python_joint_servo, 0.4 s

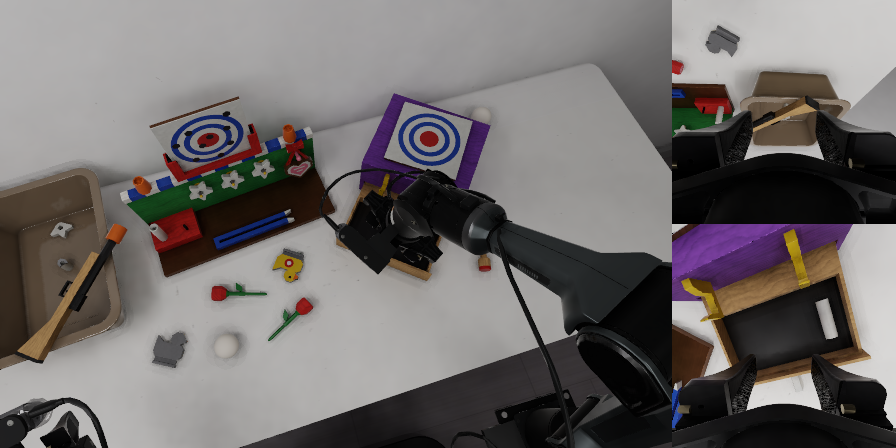R joints 21 105 -66 -6 44 -96, 356 -179 83, 20 -1 -98, -85 -51 -17, 54. L joints 13 41 -30 -3 46 2, 199 331 209, 61 12 -79, -17 99 2, 55. Camera 130 -7 767, 37 -11 -92, -30 -96 0
right.servo_j([0.368, 1.833, -1.156, -0.105, 0.764, -1.669])
right.gripper.move(0.054)
left.servo_j([0.232, 0.724, -0.527, -0.045, 0.804, 0.042])
left.gripper.move(0.055)

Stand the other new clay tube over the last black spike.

right.servo_j([0.349, 1.797, -1.141, -0.172, 0.876, -1.748])
left.gripper.move(0.056)
